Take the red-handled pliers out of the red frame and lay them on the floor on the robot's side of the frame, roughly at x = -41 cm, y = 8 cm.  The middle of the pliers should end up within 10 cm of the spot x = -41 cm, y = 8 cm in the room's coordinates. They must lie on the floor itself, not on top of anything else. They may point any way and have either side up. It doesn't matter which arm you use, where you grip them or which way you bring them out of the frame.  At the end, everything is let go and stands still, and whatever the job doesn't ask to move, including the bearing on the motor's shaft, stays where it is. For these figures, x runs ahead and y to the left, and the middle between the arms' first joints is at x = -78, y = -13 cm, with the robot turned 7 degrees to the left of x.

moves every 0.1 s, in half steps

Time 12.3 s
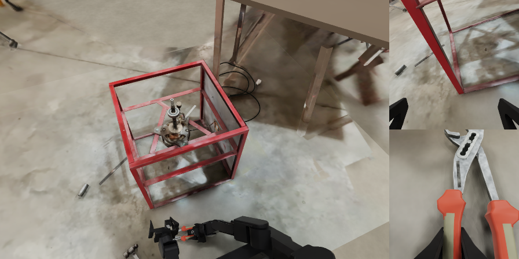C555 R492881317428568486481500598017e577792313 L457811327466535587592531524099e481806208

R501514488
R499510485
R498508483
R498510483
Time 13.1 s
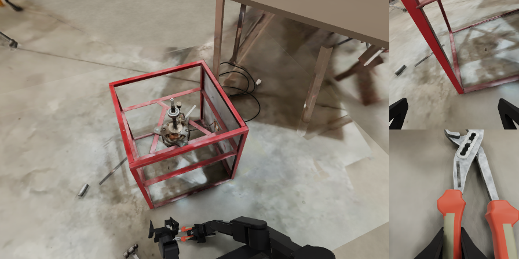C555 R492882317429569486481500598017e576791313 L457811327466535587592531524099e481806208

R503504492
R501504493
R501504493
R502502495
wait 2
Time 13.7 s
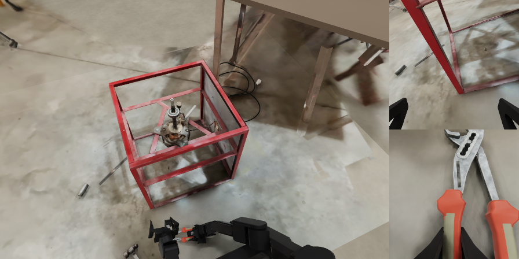C555 R492883316429569486480501598017e576792312 L457811327466535587592531524099e481806208

hold
hold
R498498501500500500518
R498498501500500500518
R498498501501500502517
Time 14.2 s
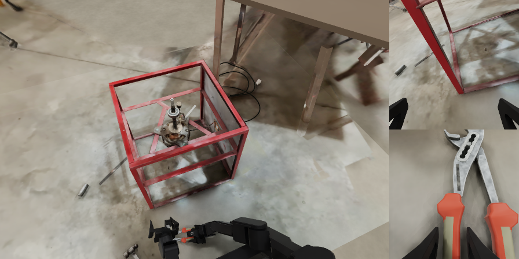C555 R491882315429568485480500598032e576792312 L457811327466535587592531524099e481806208

hold
R505504502
R505504502
R504504503
R513488505
R522472505
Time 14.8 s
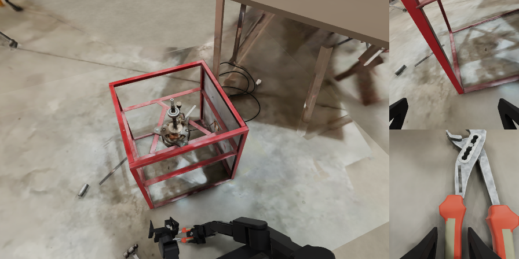C555 R492881315430569485479500598033e579792313 L457811327466535587592531524099e481806208

R536436509
R551422509
R543410501
R527406496499498507500
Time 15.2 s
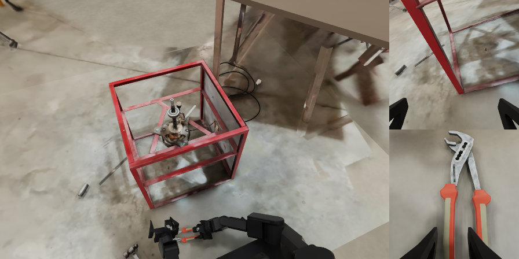C555 R500870319431571486480500598033e597792317 L457811327466535587592531524099e481806208

R509438491498498505500
R499472489499498507500
R505502493
R508506494
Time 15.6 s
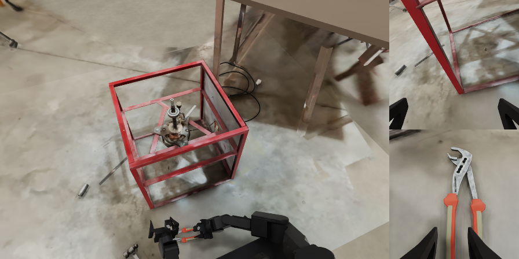C555 R500861318429568485479499598033e602791318 L457811327466535587592531524099e481806208

R508508494
R507506497
R508506498
R507504501
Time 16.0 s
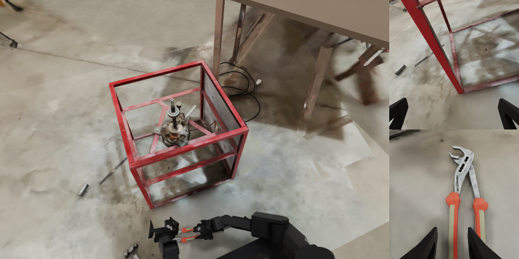C555 R501862317429569485479500598033e602791318 L457811327466535587592531524099e481806208

R505502502
hold
hold
hold
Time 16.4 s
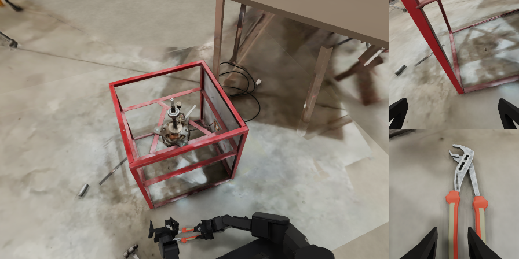C555 R501862317429569485479500598033e602791318 L457811327466535587592531524099e481806208

hold
hold
hold
hold
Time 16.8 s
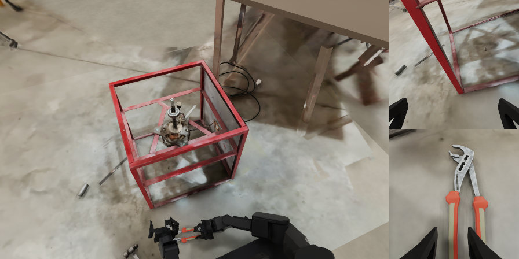C555 R501862317429569485479500598033e602791318 L457811327466535587592531524099e481806208

hold
hold
hold
hold
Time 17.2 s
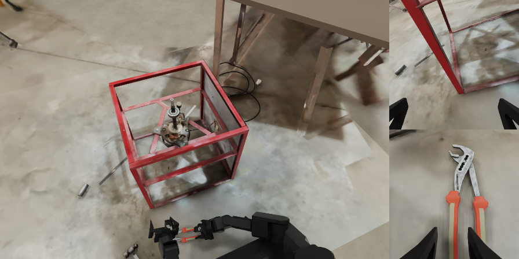C555 R501862317429569485479500598033e602791318 L457811327466535587592531524099e481806208

hold
hold
hold
hold
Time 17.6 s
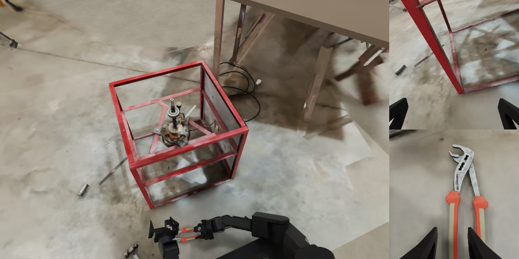C555 R501862317429569485479500598033e602791318 L457811327466535587592531524099e481806208

done
